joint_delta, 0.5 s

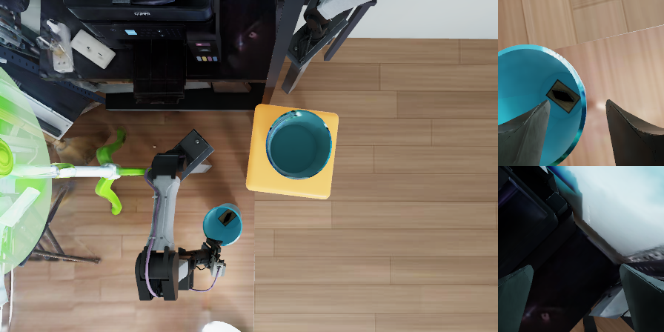R joints 21 59 75 -52 17 11, 271 -253 854, 83 1 -56, 1 -100 1, 87. L joints 136 163 79 0 -51 -74, -341 484 301, -58 -52 -63, -58 80 -12, 57. Camera -178 173 1404, 1 -2 -100, -69 -72 1

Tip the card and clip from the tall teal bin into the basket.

L503538525519469483499
